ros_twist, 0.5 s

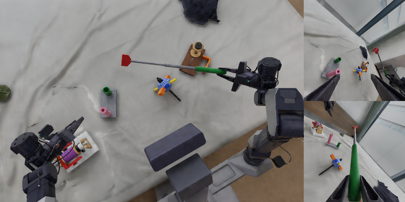R 339 -370 280, 76 48 -43, 64 -53 55, 20. L 433 228 328, 47 -75 -47, -23 -62 75, 65. Camera 222 29 1070, 19 -11 -98, -50 -87 0

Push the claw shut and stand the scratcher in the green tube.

right_twist: {linear: {x: 0.083, y: 0.091, z: 0.003}, angular: {x: -0.03, y: -0.28, z: 0.22}}
right_gripper: {position: 0.000}
left_twist: {linear: {x: 0.016, y: -0.016, z: 0.034}, angular: {x: -0.12, y: 0.24, z: 0.26}}
left_gripper: {position: 0.066}
